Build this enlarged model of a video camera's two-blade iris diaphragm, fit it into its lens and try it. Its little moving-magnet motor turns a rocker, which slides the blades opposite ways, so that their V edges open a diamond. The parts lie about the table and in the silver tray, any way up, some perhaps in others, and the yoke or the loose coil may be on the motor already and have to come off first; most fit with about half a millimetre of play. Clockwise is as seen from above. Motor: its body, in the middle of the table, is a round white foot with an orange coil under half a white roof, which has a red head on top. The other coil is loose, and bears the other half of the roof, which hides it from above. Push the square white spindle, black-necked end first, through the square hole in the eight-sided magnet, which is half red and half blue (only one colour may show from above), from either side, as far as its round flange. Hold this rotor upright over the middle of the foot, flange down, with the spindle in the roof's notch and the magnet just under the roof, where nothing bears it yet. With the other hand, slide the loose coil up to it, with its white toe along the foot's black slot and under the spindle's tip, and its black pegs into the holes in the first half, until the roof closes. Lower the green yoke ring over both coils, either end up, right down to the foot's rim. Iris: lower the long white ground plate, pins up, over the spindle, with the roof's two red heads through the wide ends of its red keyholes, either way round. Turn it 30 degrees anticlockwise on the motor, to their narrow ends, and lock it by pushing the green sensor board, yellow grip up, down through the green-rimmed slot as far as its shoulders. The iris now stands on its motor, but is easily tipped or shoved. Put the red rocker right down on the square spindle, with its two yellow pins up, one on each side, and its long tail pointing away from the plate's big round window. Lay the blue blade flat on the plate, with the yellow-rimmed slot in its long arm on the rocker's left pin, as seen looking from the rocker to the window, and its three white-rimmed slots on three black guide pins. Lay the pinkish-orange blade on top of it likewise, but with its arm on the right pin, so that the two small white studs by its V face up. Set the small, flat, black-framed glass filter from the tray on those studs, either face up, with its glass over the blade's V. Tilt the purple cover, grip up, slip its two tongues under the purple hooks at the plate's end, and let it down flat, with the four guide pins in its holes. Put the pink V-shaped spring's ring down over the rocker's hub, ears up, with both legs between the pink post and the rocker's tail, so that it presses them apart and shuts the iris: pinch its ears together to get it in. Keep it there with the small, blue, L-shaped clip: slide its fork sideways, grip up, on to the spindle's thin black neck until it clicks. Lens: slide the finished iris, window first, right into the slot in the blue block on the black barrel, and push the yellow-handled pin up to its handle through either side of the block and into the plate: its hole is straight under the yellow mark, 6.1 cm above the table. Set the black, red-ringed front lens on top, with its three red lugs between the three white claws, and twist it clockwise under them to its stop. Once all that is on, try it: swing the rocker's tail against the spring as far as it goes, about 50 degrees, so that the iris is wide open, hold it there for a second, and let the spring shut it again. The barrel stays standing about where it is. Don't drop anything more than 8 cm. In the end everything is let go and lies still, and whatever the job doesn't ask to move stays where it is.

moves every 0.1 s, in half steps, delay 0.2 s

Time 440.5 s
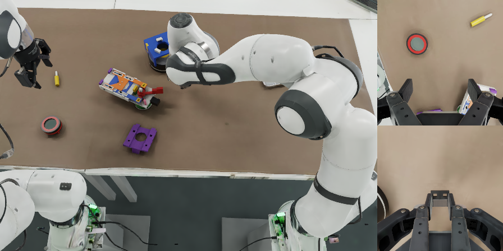C564 R499749415502600503529503404027e574637333 L387701387500600500520500598084e400623267

R484520496501508504490
R484518496501508504490
R486514497501506504490
R489508497501504504490
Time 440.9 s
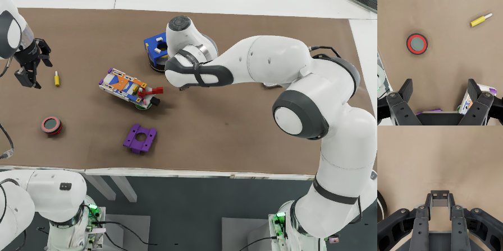C564 R498751414502600504526503403027e573638333 L387701387500600500520500598084e400623267

R490504499
R490500499
R490500499
R490500499
